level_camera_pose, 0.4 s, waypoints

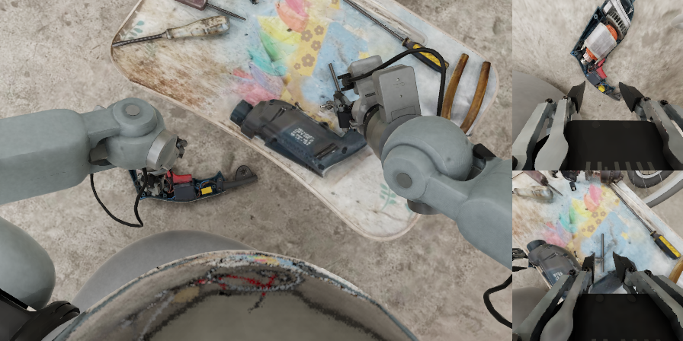R 144 892 306, -16 82 55, 96 -1 29, 31. L -159 1096 217, 6 100 1, 48 -3 88, 60. Camera 960, 0 98 20, 100 0 0
R536723326484582555596499529031 L460774304506600501548497588060

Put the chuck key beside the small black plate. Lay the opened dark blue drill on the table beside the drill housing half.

L468779301520598504497497600061
